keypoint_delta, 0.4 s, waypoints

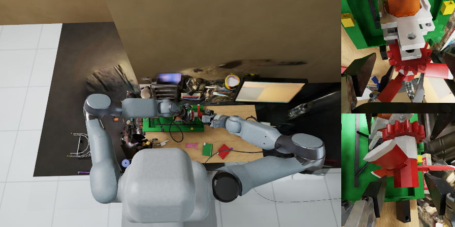R 190 1189 356, -49 75 43, 1 -49 87, 49. L 132 1183 355, 58 81 12, 0 -15 99, 82. Camera 1460, -1 96 29, 100 1 0

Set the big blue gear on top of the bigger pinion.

R517474486503504496502499503 L449470494505496503503500495
